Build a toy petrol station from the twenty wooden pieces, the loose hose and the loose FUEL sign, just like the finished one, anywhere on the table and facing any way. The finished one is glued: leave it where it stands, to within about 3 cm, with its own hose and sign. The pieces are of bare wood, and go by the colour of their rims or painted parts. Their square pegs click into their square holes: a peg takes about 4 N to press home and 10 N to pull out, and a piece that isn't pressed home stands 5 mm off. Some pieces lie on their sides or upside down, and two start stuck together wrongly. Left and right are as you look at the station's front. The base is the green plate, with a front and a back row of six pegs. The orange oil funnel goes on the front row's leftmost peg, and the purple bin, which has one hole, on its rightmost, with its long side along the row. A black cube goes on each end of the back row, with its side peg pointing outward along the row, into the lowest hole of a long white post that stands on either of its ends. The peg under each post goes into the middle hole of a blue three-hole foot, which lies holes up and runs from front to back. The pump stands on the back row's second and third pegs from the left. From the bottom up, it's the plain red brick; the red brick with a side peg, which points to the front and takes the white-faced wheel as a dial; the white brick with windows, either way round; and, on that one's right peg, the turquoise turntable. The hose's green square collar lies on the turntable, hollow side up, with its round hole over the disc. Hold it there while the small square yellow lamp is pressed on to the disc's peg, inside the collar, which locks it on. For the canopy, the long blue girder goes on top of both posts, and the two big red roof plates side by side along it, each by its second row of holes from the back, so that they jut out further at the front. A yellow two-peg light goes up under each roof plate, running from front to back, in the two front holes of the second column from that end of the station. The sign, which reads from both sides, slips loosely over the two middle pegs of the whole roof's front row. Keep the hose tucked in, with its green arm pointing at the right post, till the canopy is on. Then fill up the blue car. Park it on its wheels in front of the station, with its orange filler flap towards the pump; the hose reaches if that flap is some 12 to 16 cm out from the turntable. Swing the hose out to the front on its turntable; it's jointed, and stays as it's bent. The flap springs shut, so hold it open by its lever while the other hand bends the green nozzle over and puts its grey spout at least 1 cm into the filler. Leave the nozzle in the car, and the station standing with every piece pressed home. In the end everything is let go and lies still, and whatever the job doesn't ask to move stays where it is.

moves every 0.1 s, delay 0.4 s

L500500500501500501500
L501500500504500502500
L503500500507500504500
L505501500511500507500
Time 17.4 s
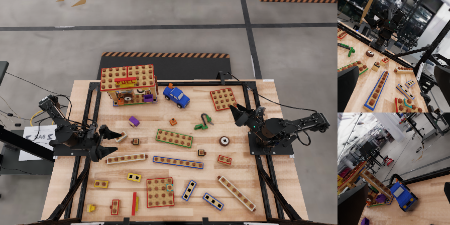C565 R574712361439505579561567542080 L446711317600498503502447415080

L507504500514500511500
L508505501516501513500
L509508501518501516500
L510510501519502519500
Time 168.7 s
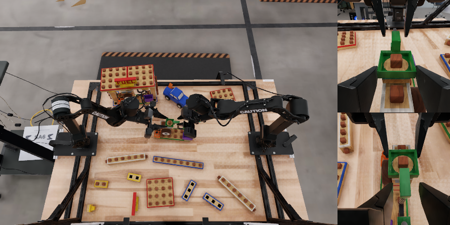C565 R509727346429570507509500600027 L497730347596527490490500401039

R498501500
R498502500
R499502501
R498502500
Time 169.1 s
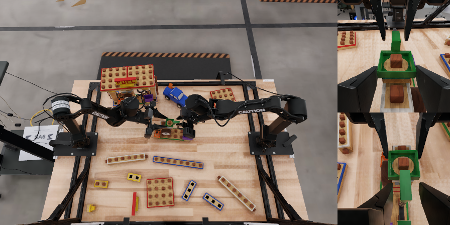C565 R508727346429570507509500600027 L497730347596527490490500401039

R498502500
R498502500
R498502500
R498502500
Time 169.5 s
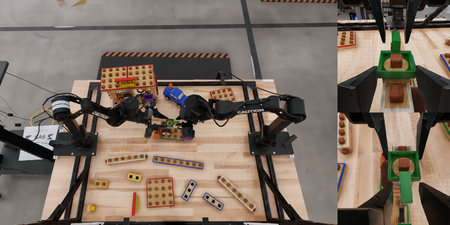C565 R508728346429570507509500600027 L497730347596527490490500401039

hold
R499501501500500500474
R500500500500500500474
R500500500500500500486
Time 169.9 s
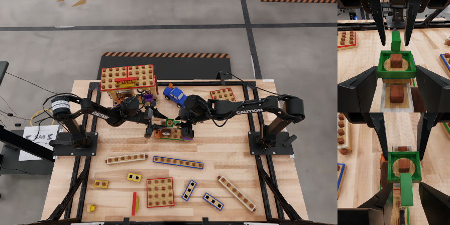C565 R507729346429570507509500600027 L497730347596527490490500401039

R500500500500500500491
R500500500500500500491
R500500500500500500491
hold
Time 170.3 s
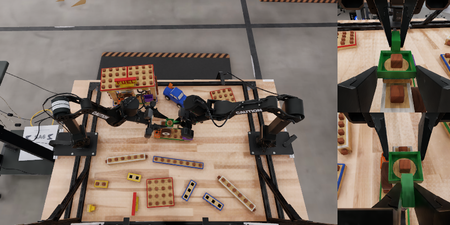C565 R507729346429570507509500600011 L497730347596527490490500400039

hold
hold
hold
L500500500500500500514
L500500501501500500508
L500500500500500500505
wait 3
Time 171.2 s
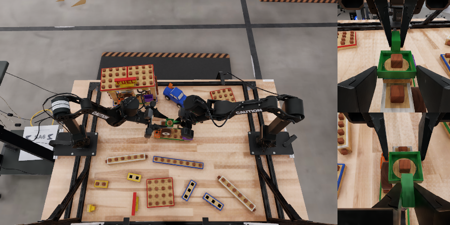C565 R507729346429570507509500600011 L497730347596527490490500400048

hold
L495499501
L489497501
L485497501
L485497501
L487497501
